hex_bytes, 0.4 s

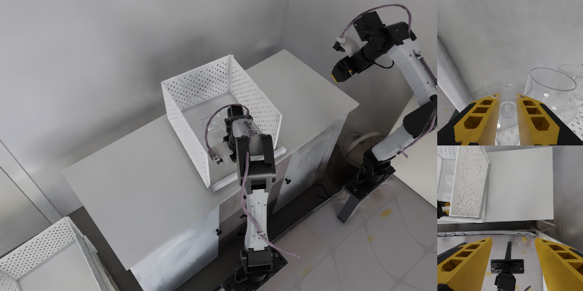R 427 823 919, -27 90 35, 80 0 60, 65. L 56 1100 771, -8 98 19, -45 -21 87, 22. Camera 1169, 0 80 59, 100 0 0

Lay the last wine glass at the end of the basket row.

8008008008008008005037E18C75716BA78F7F1C33
